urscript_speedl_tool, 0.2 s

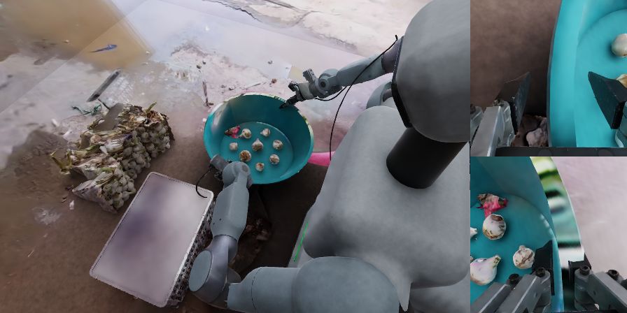R 242 969 897, -57 80 20, 64 28 71, 11. L -63 1007 551, -23 81 54, 63 -29 72, 57. Camera 1145, 0 85 52, 100 0 0

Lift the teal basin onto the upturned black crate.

speedl(in_tool([0.000, 0.000, 0.000, 0.00, 0.00, 0.00]), a=5) # right
rq_move(255) # right
speedl(in_tool([-0.006, 0.013, 0.000, 0.00, 0.00, 0.00]), a=5) # left
rq_move(114) # left
